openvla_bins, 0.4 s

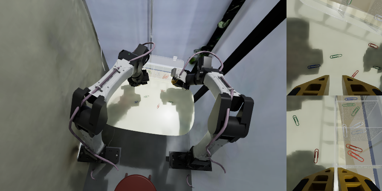R 168 -80 816, -69 0 72, 21 -96 20, 2. L -11 -65 776, 17 28 94, 97 -21 -12, 13. Camera 817, 1 -38 -92

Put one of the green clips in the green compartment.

128 128 128 128 128 128 0 117 143 128 130 136 185 36
